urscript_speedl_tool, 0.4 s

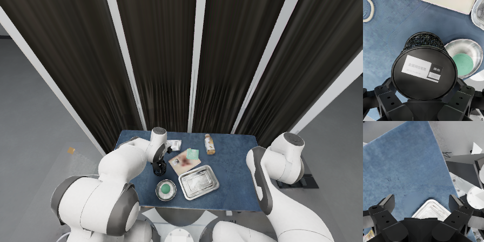R 414 804 324, 0 100 1, -47 1 -88, 85. L -149 978 429, -13 98 -17, 76 -1 -66, 79. Camera 1133, 1 77 64, 100 -1 0

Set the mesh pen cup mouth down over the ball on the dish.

speedl(in_tool([0.000, 0.000, 0.000, 0.00, 0.00, 0.00]), a=5) # right
rq_move(0) # right
speedl(in_tool([-0.044, 0.102, 0.007, 0.05, -0.01, 0.20]), a=5) # left
rq_move(138) # left
